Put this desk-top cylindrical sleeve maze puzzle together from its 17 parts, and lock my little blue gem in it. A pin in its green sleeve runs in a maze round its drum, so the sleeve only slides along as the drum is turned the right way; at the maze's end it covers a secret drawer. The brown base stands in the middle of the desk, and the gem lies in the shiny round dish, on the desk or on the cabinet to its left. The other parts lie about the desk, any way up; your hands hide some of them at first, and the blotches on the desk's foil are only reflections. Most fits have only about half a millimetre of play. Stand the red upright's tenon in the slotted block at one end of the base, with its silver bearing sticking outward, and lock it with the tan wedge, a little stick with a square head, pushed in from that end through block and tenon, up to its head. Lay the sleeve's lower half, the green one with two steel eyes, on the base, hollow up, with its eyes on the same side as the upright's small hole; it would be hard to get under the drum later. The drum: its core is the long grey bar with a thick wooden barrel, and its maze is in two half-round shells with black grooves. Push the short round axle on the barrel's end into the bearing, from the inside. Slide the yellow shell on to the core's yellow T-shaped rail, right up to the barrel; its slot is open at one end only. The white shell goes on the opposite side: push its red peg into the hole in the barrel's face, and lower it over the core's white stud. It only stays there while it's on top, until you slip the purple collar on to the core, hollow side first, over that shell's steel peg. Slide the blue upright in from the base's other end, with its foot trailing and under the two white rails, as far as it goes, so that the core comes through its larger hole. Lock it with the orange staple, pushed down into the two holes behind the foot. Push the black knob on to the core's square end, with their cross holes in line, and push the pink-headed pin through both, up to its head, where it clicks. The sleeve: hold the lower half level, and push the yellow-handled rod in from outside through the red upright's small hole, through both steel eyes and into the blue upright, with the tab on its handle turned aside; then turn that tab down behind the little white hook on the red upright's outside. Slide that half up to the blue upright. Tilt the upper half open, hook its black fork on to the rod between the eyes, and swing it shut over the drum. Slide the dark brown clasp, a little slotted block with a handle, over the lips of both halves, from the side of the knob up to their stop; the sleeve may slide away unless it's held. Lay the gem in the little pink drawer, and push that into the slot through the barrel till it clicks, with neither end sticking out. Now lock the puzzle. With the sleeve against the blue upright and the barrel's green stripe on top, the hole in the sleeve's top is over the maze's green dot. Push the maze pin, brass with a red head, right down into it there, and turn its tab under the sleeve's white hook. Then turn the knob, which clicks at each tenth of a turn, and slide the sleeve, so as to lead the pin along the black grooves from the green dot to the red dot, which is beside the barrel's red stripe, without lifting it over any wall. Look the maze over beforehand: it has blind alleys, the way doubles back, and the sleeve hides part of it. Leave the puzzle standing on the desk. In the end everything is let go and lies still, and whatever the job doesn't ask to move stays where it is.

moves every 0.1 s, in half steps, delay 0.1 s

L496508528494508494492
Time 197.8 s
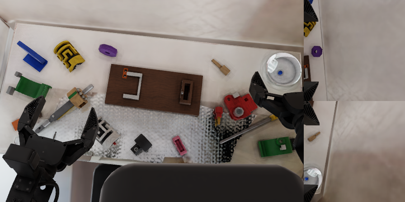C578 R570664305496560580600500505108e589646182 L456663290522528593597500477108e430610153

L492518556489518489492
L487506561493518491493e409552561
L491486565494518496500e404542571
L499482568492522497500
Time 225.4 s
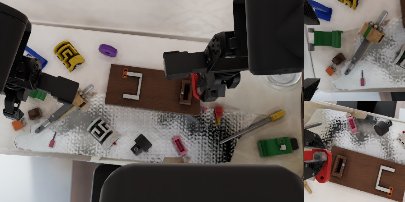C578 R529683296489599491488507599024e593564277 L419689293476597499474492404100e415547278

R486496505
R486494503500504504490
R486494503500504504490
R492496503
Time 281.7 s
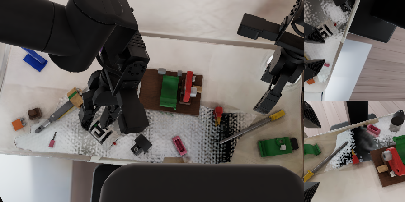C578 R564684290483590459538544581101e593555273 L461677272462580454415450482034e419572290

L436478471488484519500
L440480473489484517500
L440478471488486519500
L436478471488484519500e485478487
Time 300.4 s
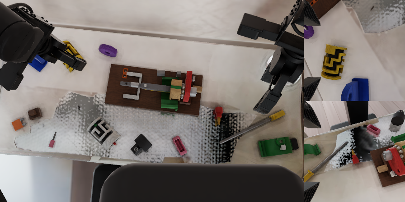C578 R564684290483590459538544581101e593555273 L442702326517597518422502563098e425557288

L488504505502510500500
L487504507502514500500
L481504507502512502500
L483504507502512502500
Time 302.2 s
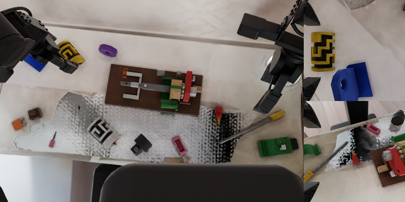C578 R564684290483590459538544581101e593555273 L437711329520597517435500576098e424567291

L504514502
L506512502
L504512504
L504514504
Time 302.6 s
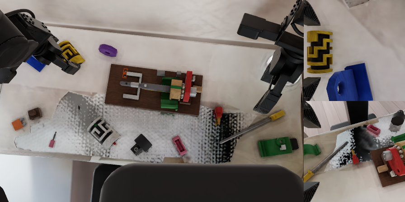C578 R564684290483590459538544581101e593555273 L438714329520597516435501576098e424570292

L504516502
L504512502
L502504502
hold
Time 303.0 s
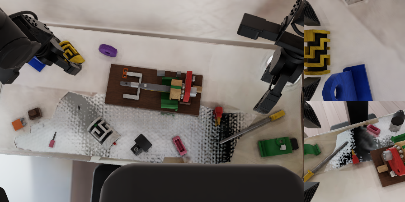C578 R564684290483590459538544581101e593555273 L438716330520597516435501576098e425572292

L502500502502500500460
L502500502502500500460
L500500500500500500460
L500500500500500500460
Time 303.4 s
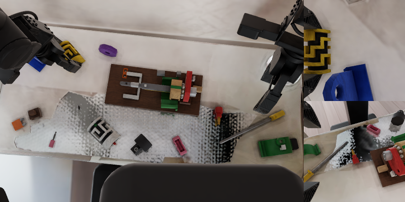C578 R564684290483590459538544581101e593555273 L439716330520597517435500576079e425572292

L500500500500500500460
L500500502500500500460
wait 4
L498452498
L498406496
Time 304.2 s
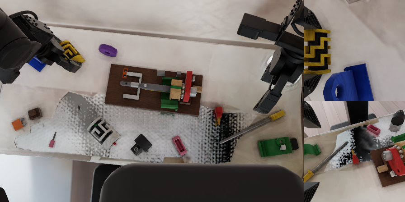C578 R564684290483590459538544581101e593555273 L439715329520597516435501576080e425570292

L530398506502486500490
L562416507502472500490
L584448505500470500490
L580470506500472500490
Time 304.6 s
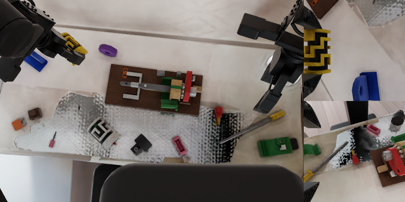C578 R564684290483590459538544581101e593555273 L446699330517597519425500566080e427557289

L566486503500478498490
L564492501500476498490e504504502
L568496501500472500490e504514506
L568500499500478498490
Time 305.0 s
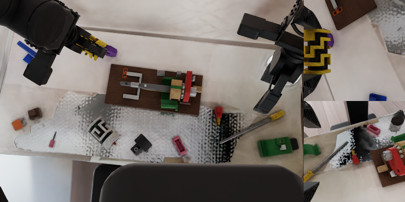C578 R564684290483590459538544581101e593555273 L458696331512597522413500550080e431555289

L568500501500478498490
L570500502500472500490
L566500503500476500490
L564500501500476500490e505530510
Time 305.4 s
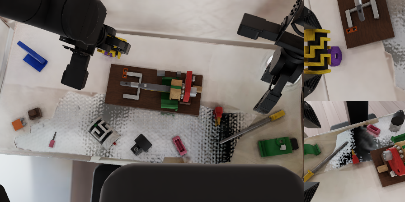C578 R564684290483590459538544581101e593555273 L473696331508597524405500531080e435559291

L568500503500472500490e503536512
L568500501498476496490
L566504501500478498490
L568506503500472500490
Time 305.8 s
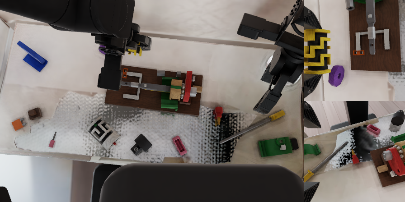C578 R564684290483590459538544581101e593555273 L484696332504597525401500514080e437564293

L564506499500476500490e517544511
L560520501500478500490e513558513
L560536499498476498490
L564542497498476498490
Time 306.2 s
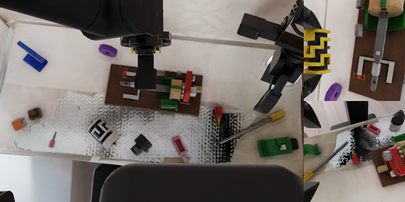C578 R564684290483590459538544581101e593555273 L496698333499597526400500496080e442572296

L538526499500486500490
L526528498500490500490e504554502
L522532502500488500490e500562502
L525536494498488498490
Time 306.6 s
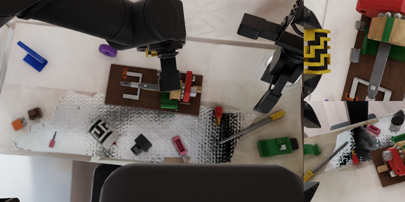C578 R564684290483590459538544581101e593555273 L503704333496597526401500486080e448582297

L522528498498492500490
L512516499
L504514500e488534497
L498516498e480538496
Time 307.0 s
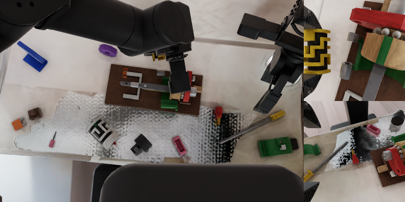C578 R564684290483590459538544581101e593555273 L507709334495597525402500482080e449590297

L498520496
L500516496
L500514500
L502516500e492530495
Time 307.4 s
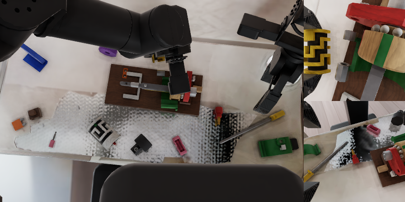C578 R564684290483590459538544581101e593555273 L507712333495597524402500481080e448594296

L500514500e489532493
L498510496
hold
hold
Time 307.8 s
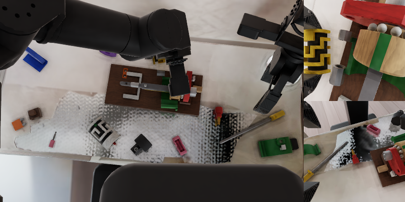C578 R564684290483590459538544581101e593555273 L507714333495597524402500481080e447598296

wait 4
L500504500502500500490
L500508500504500500490
L500510498506500500490
L502512494
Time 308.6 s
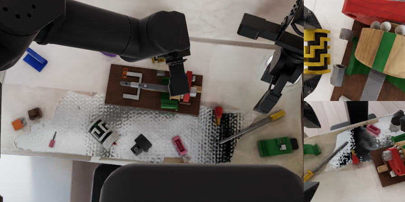C578 R564684290483590459538544581101e593555273 L507715334495596527402500480080e446599295

L502512494504502502490e493526493
L500510498e491530493
L500508494
L500500500
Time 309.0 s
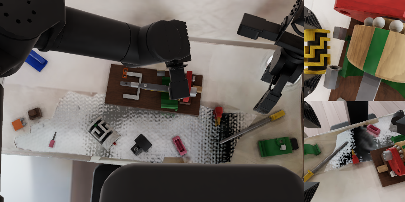C578 R564684290483590459538544581101e593555273 L507716334494595529402500481080e446603294

hold
hold
hold
hold
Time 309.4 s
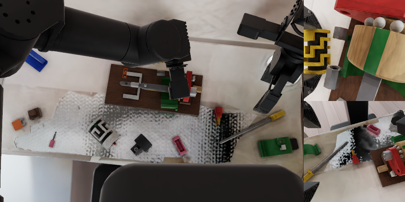C578 R564684290483590459538544581101e593555273 L507716334494596529402500481080e445603294

L500500500500500500519
L500500500500500500519
L500500500500500500517
L500500500500500500509
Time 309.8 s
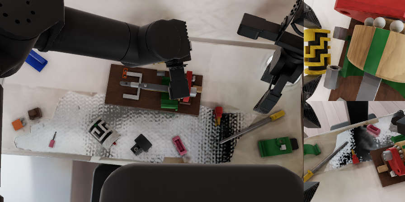C578 R564684290483590459538544581101e593555273 L507716333494596529402500481092e445603294

hold
hold
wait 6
R481502511506508500500 L499472492
R464504521514518499500 L497442484500498498500
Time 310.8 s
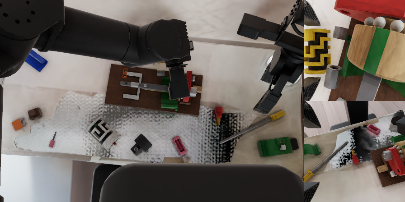C578 R563685291483590461539543581101e593555273 L507716333494596529402499481098e445602295

R458502523514520499500 L499430482
R458500521514518501500 L479438492502490494500
R456500525516518501500 L456446498503484492500
R456500523514520501500 L446454502501482490500
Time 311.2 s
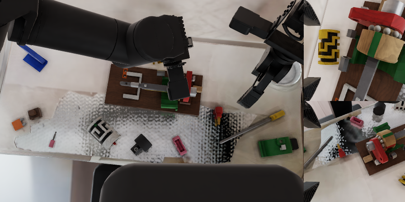C578 R555686296479594473551534579101e593555273 L503704331495595530403502476098e437596295

R456498523514520501500 L448456502501484490500
R456498523514520501500 L443456505503482488500
R456498521514518501500 L443456505503482488500
R456500523514518501500 L444456503501482488500
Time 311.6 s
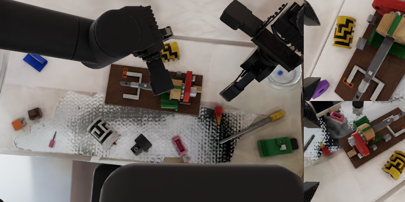C578 R547686301476596487563526573101e594555273 L491695331498595530407509464098e422591291

R454500520514520501500 L446456504501482488500
R456500521514520501500 L445456506503482490500
R456500519514518501500 L443456505503482490500
R456500521514518501500 L443456505503480488500
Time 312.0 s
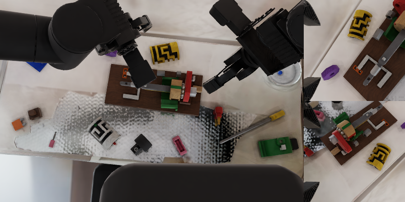C578 R539686307475597502573518566101e593555273 L479687332501595531414516452098e408588285

R454500518514518501500 L443458507503480488500
R454502518514518499500 L443458505501482488500
R453502516514520501500 L441456505501482490500e448478452
R453502516512518501500 L443454507503482490500e452478450
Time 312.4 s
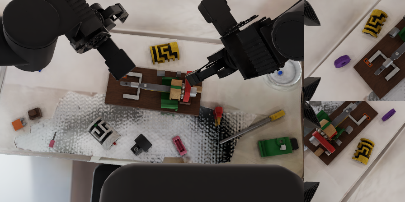C578 R531685312477596516583511555101e592558275 L467679333504595532423523441098e396585276

R446508520514522501500 L469472506502490494500
R438510527520526500500e476546524 L490490501
R438528519518526501500
R441542513514522503500
